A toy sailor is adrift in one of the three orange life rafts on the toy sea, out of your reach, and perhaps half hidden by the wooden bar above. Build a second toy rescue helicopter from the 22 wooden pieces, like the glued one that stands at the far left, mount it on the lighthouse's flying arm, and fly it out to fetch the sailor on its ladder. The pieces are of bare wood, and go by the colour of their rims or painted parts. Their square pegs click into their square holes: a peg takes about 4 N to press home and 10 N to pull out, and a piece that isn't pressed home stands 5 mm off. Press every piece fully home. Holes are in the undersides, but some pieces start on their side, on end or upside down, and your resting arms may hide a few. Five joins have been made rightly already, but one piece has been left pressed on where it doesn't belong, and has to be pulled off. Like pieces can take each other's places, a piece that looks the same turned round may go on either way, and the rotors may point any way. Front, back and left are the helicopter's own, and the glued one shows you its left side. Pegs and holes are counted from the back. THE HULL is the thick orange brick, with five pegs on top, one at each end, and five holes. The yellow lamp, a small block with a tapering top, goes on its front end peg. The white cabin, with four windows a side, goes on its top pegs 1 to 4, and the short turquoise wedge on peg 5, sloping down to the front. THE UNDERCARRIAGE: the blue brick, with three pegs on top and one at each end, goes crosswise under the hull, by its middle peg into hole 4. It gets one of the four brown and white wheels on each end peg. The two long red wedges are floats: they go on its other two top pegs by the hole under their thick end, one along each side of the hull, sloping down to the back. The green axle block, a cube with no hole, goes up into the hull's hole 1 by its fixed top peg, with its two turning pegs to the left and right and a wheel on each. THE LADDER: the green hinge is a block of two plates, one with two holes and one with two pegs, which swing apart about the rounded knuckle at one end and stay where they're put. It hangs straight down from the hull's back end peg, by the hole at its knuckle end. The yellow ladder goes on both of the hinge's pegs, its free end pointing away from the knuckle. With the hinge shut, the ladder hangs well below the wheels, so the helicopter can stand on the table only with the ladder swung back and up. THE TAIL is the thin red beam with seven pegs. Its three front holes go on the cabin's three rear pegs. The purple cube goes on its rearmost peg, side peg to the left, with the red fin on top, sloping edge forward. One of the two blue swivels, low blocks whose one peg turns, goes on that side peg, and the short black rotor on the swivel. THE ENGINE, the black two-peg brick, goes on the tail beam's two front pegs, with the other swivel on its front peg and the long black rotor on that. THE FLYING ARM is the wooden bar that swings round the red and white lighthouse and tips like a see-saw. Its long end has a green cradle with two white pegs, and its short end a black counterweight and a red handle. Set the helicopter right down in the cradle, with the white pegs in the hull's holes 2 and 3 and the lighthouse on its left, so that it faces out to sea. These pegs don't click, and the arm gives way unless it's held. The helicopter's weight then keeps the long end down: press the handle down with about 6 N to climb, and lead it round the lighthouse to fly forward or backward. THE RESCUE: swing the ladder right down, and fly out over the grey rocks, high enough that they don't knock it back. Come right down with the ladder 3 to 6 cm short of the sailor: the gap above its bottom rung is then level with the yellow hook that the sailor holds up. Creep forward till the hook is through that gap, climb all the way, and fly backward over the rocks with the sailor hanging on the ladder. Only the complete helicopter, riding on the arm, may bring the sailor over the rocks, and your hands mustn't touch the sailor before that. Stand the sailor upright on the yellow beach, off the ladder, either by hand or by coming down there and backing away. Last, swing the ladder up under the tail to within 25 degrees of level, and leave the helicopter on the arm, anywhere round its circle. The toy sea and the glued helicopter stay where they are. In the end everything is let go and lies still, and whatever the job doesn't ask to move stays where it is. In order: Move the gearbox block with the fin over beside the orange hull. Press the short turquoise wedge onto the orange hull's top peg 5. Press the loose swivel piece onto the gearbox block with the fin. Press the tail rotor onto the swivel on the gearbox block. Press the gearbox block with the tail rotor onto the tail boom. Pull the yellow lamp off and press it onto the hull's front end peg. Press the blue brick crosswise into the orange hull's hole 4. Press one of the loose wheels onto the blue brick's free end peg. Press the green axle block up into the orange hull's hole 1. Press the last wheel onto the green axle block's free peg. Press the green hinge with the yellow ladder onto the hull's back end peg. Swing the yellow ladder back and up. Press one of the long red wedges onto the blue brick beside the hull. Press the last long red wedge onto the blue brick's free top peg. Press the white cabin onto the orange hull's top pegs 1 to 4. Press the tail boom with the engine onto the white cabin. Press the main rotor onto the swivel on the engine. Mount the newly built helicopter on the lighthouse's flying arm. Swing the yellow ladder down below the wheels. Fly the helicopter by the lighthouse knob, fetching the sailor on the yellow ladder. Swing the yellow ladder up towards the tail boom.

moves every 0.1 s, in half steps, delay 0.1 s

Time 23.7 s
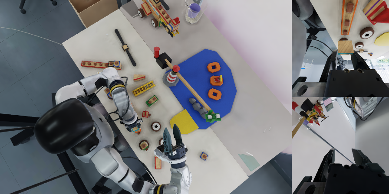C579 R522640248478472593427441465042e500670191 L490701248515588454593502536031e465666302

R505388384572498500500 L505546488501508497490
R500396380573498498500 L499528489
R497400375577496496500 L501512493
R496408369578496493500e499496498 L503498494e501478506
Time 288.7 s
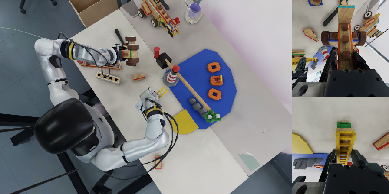C579 R513714289521596520438497579031e510642245 L480681336553572545502446584032e415637319

hold
R497504499
R497504499
R498504501
R498506496
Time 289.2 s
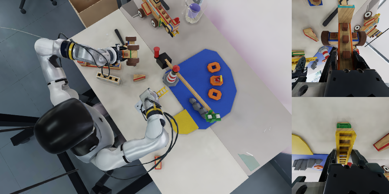C579 R513715289521596520439497579031e510643245 L480681336553572545502446584032e415637319

R496508493
R496508493
R498506496
hold
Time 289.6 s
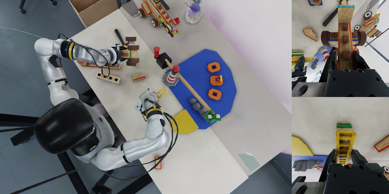C579 R512716289521596519439497579031e510643245 L480681336553572545502446584032e415637319

hold
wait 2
R499512498498502501490
R497522495495500503490
R494530489493500504490
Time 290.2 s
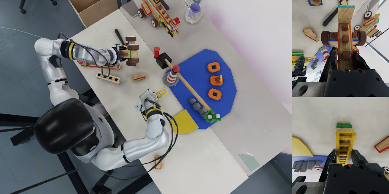C579 R512717289521596519439498579031e510644246 L480681336553572545502446584032e415637319

R492534484492500506490
R492530484490500507490
R492528484488500507490
R493526486495502507490
